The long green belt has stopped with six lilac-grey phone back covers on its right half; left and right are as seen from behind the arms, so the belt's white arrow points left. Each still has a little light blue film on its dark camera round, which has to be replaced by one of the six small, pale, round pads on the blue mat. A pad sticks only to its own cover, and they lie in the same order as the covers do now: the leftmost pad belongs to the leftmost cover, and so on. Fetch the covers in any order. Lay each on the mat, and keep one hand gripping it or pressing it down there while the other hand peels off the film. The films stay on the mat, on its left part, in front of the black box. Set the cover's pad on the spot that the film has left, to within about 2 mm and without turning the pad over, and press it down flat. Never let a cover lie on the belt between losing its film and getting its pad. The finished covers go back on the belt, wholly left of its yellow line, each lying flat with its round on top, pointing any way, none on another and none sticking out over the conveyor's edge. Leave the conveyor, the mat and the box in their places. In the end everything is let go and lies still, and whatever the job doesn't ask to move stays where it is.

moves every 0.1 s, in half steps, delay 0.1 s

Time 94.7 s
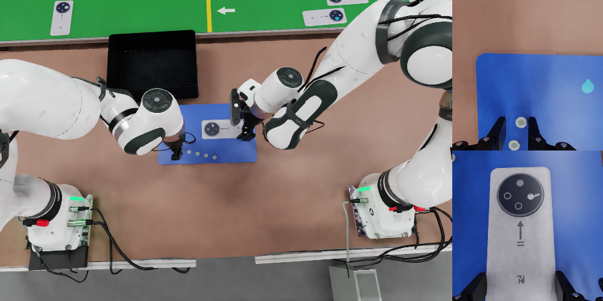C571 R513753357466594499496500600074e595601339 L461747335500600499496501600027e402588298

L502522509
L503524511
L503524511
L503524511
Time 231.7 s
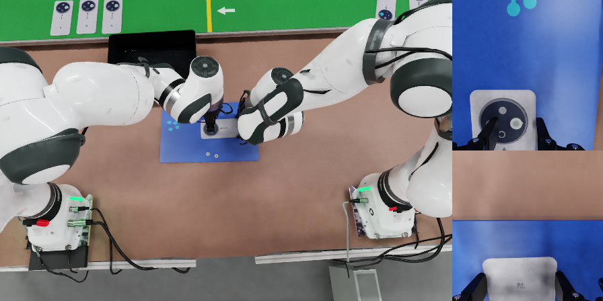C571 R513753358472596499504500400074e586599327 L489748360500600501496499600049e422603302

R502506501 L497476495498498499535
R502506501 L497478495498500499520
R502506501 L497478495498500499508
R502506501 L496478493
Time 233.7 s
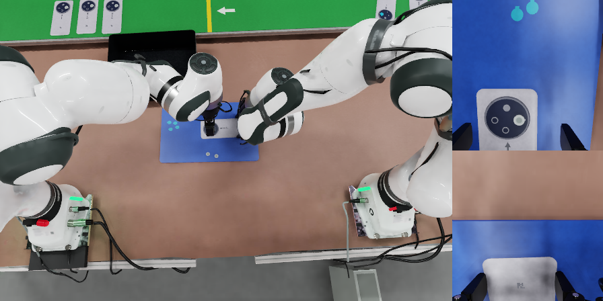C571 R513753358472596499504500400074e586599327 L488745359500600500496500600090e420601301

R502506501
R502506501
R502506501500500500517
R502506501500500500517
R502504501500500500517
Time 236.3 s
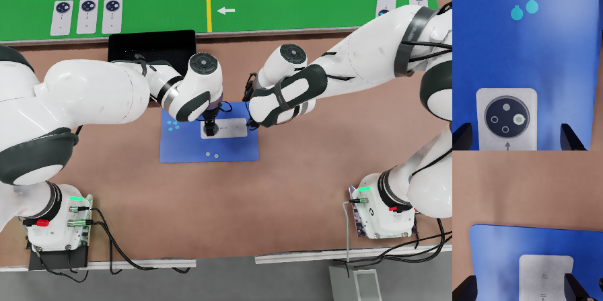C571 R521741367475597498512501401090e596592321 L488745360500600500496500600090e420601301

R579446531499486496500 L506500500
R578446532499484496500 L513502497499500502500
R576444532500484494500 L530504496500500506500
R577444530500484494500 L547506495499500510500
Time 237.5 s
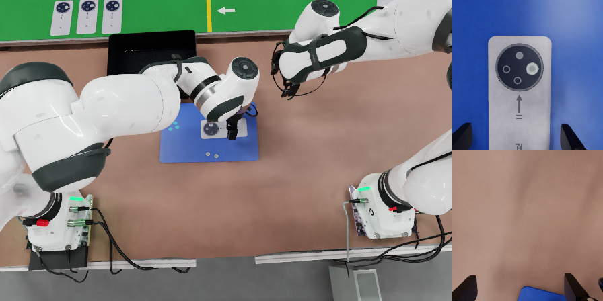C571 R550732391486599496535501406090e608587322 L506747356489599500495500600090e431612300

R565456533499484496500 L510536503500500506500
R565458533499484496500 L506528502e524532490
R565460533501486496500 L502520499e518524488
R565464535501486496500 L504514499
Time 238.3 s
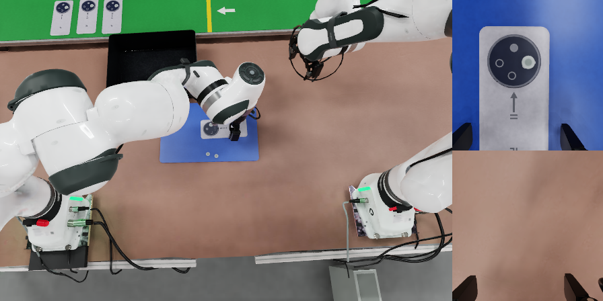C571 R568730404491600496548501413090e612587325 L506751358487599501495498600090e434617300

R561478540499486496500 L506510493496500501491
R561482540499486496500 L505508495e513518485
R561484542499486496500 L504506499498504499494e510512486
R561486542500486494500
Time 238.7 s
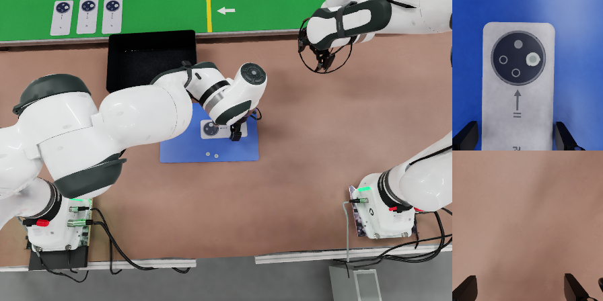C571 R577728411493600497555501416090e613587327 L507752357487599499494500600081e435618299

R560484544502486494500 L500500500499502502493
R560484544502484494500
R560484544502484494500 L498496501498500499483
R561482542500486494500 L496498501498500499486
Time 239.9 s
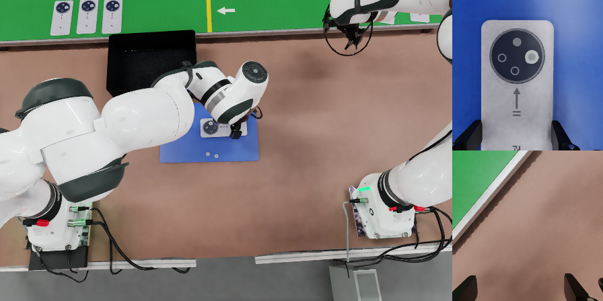C571 R604729433500600502573501431090e615592337 L507750358486599499495500600073e435619297

R543482531499490496500 L496412493
R539482530499492496500 L491406493
R537480529499490496500e516504509 L487406496e466452482
R533478524501492498500e517500507 L484420498e470458481
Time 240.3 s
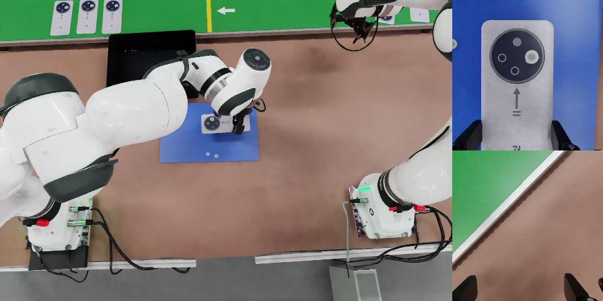C571 R612729440503600504577501437090e617594341 L509737357488599497494502600073e432613296

R541478530501490498500 L484428498505502504490
R548478534501488498500 L485440496
R553478542501486496500 L484458498
R553480546501486496500 L483472501505502504490
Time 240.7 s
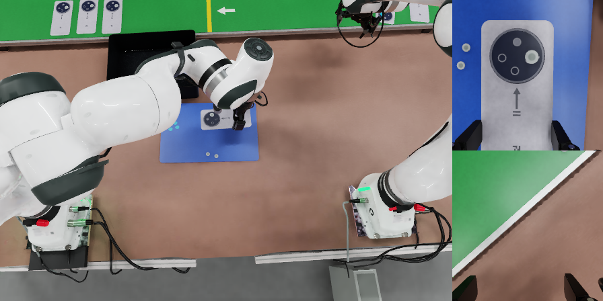C571 R620729446504600506581501441090e618596344 L509729357488599497495502600073e429610295

R553480548503486497500 L481480501505502505490
R553480548503486497500 L481486501505502505490
R553480548502486499500 L481486501505502505490
R552480550502486499500 L482486503505502504490
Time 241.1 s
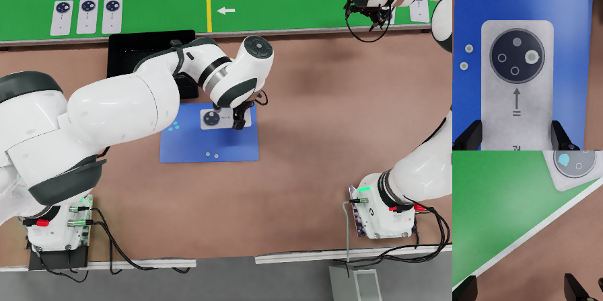C571 R629729453505600508585500448090e621599348 L509728357487599497495502600073e429609294

R552480550502486499500 L485486500e493490488
R550480551502488499500 L488488497e494492486
R550478551502488499500 L491492495
R548478551504488501500 L495498495
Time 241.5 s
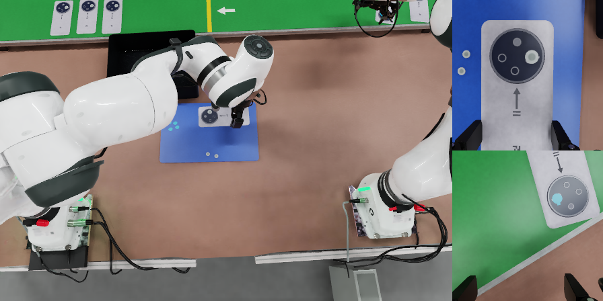C571 R638729460507599511589499455090e623602352 L507726357486599499496500600073e428608293

R548478551504486501500
R547476553504486501500 L501504502
R547478553504488501500 L503502503
R545478554503488503500 L505502504
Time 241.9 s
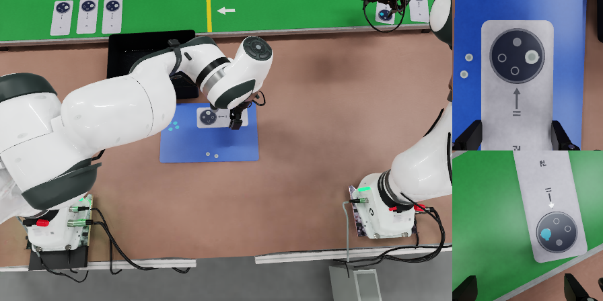C571 R647730467508599514592498461090e626606356 L506726356486599499496500600073e428608293

R543480554503488503500 L506502502
R542482556503488503500 L506502502
R525480543503492505500 L506502500
R520482539503492505500 L506502500
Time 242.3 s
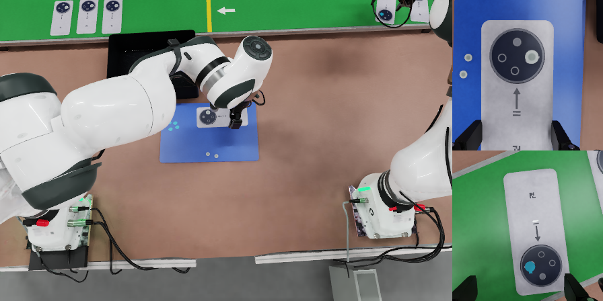C571 R656730474509598516595497468090e630610360 L506726357486599499496500600073e428608293

R515482535502494507500 L506502500
R513480535502494507500 L506502500
R507478527502496507500 L506502500
R506476524502496507500 L506502500e508508492
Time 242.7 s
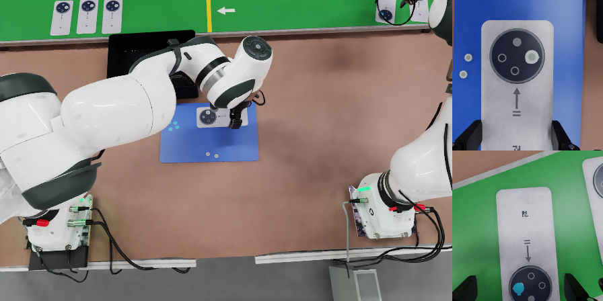C571 R661732478508598518596497472090e632614362 L506726357486599499496500600073e428608293

R502476521502498507500 L506502500e509508490
R500474521502498507500 L504502501
R498474520502498507500 L501506502
R497474518502498507500 L499508504
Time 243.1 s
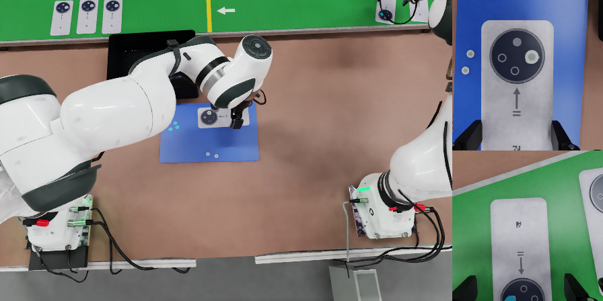C571 R664733481508598519597497475090e634616364 L507725356487599499494500600073e428608292

R497476518502498507500 L499508504
R497476518502498507500 L499504504
R496474515500498506500
R492472512500500506500 L504496501
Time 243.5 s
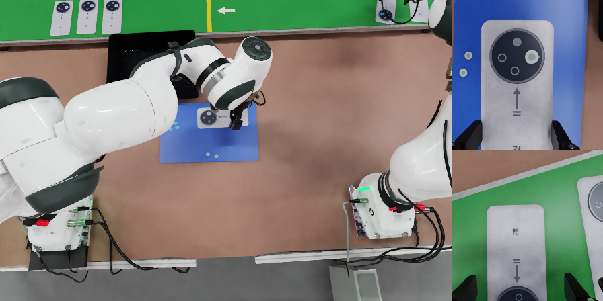C571 R666733482508598520597497476090e635618365 L506727357486599499495500600073e428608291

R487472509500502506500 L504496501
R485470508500502506500
R484470506500502506500
R484470504500502506500
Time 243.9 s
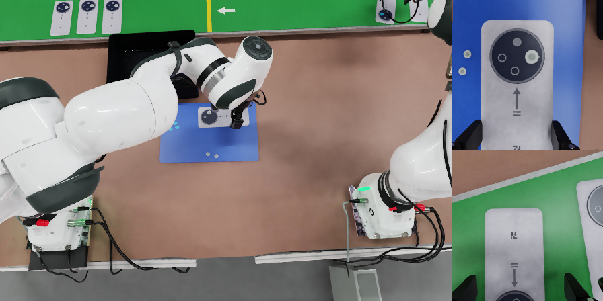C571 R666733483507598520597497477090e636619365 L507726357487599500496500600073e429609291

R487472503500502506500
R490478499
R493484494
R496490493
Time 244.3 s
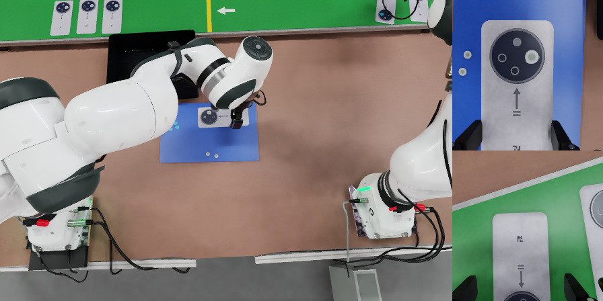C571 R665731485505598520597500476090e636619365 L507726357486599499495500600073e429609291

R496494491
R498498491
R498500491
R498502491
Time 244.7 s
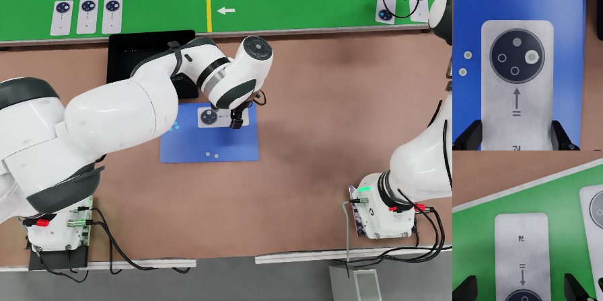C571 R665730485505598520597500476090e636618365 L507726357486599499495500600073e429609291

R498500493
hold
hold
hold
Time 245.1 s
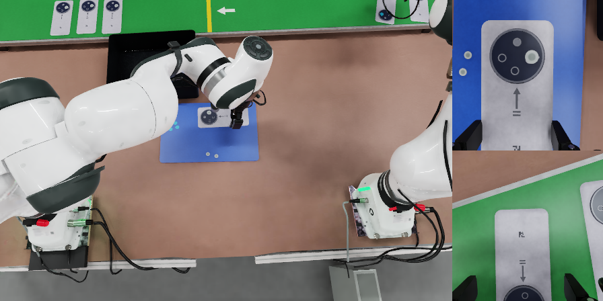C571 R664730483504598519597500476090e636617365 L507726357486599499495500600073e429609291

R503500503
R503502503
R503502503
R503502503
R503502503
R503502503
R503502503
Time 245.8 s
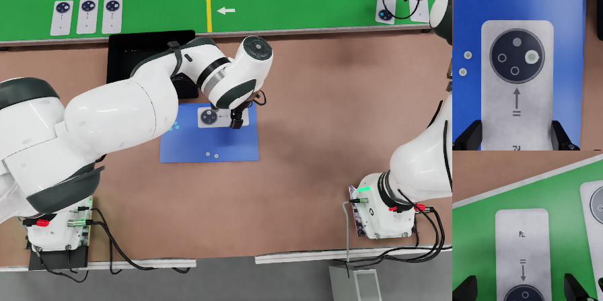C571 R664729483504598519597500476090e635617364 L507726357486599499495500600073e429609291

R503508503 L499486502
R503516505 L499470502
R501530504 L487462517500508500490
R501546504 L472456532500514500490
R500554506 L455464543499520502490
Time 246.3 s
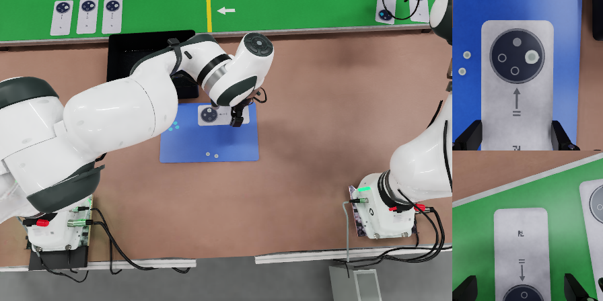C571 R664731483505598519597500476090e636617365 L507724359486599500497500600073e428608292

R500558508 L442472550499524502490
R499552510 L435480552499526502490
R497546512 L429486553501526502490
R496534513 L429488553502528501490
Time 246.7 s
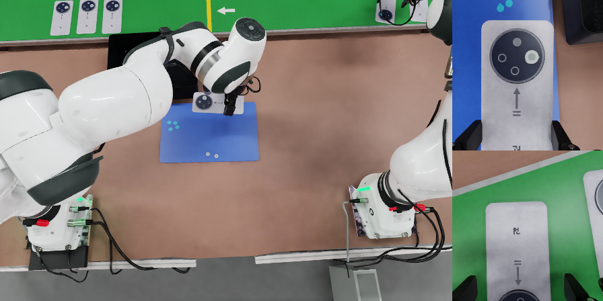C571 R665738482505598519597500475090e636620366 L501722368486599500509501600073e427607295

R496526513 L431488553502528499490
R496518515 L433488552502528499490
R496514515 L433488552504528499490
R496512515 L434488550504530499490
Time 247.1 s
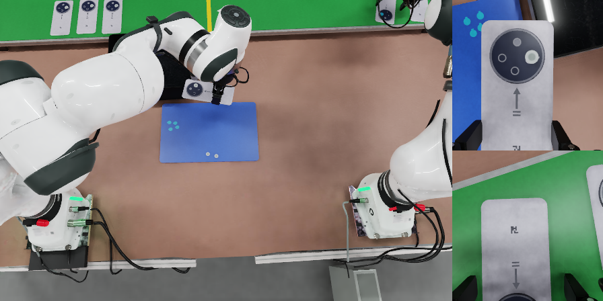C571 R665740482506598519597499475090e636621367 L494722377486599501520502598073e425606298

R496512515 L436488550504530499490
R496512515502498501493 L436488549504530499490
R496510515502498501493 L436488550504530499490
R498508514502498501491 L436488550502530499490
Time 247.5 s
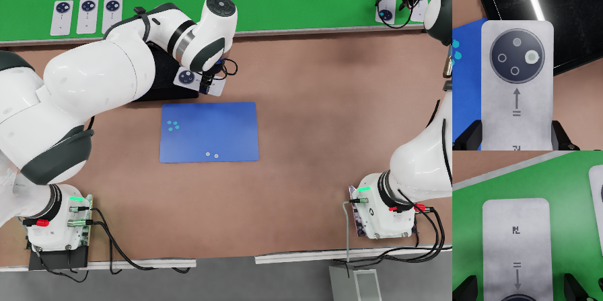C571 R665740482505598519597500476086e636621367 L486722386486599503532502595073e423604301

R501504511 L436488550502530499490
R503500505499500502494 L438488549502530499490
L438488549504530499490
R502498499499500502493 L441488548504530499490
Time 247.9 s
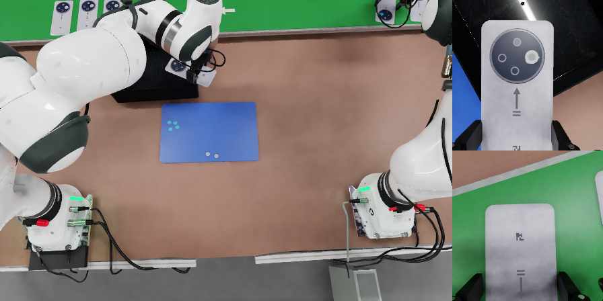C571 R664741484505598520597500476079e636623368 L478722396487599504544502590073e421603305

R500500494 L441488546504530499490
R498500493498500499484 L444488544502530499490
R496502493498500499487 L444488544502530499490
R496502493498500499487 L446488545502530499490
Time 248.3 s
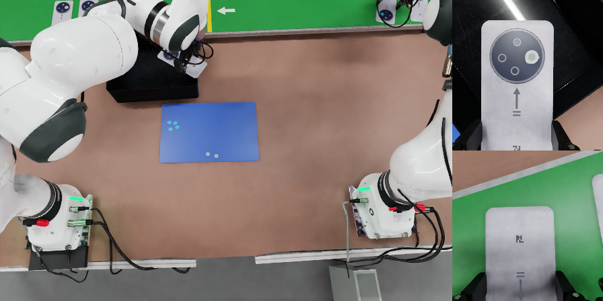C571 R665741485505598521597500476074e636623368 L469721406488599506557502582073e419603310

R496502493498500499487 L446490545502530499490
R496496493 L448490545502530499490
R496492493 L448490545504530499490e454476531
R496478493 L450488546504530499490e454476531
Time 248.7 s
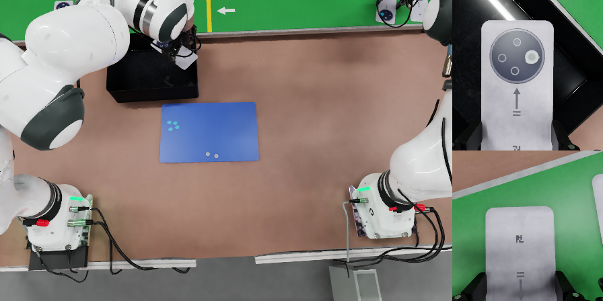C571 R665741485505598521597500476074e636623368 L460722415489599507567502574073e417603315

R496466493 L452486547504530499490
R496446493 L453484547503530497490
R497426495 L453482549502532499490
R499424496 L457482550504532499490
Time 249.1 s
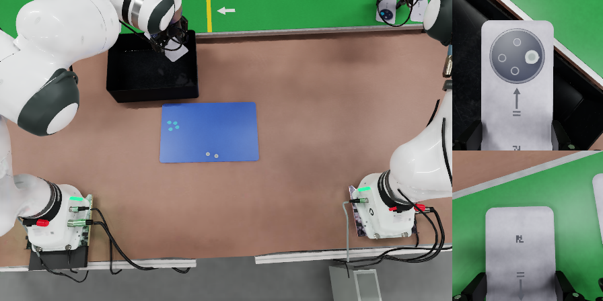C571 R664739484504598520597501476074e636622367 L453722423490599508575502566073e414603319

R502430494 L458484553504530499490
R504450493 L460484553504530499490
R505468491 L460486555504530499490
R507480490 L461488558504530499490
